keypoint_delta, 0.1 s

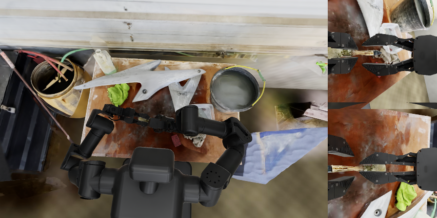R -40 1146 262, -44 87 24, 19 -17 97, 48. L -85 1146 275, 76 64 -5, -21 16 -96, 18. Camera 1273, 1 96 29, 100 -1 0

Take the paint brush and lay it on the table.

R521494497502502498506499507 L477501504502498516495503486
